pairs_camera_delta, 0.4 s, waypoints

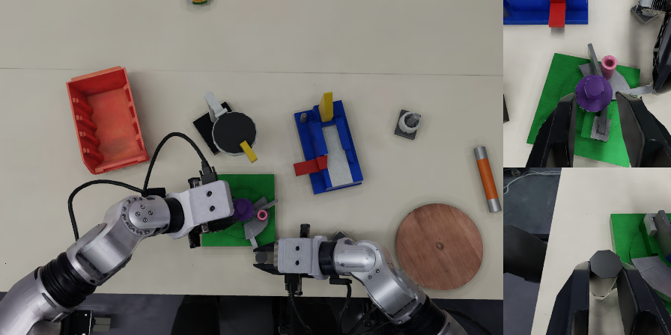R 14 144 785, -87 9 48, 2 -97 23, 19. L -32 64 758, 72 0 70, 22 95 -22, 29. Camera 851, 0 -21 -98

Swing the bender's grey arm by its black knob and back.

R: position x=+46 y=-44 z=+9 rotation rx=-0.5 ry=+0.0 rz=+0.1 grip=-13 | L: rotation rx=+0.0 ry=+0.1 rz=+0.0 grip=+1
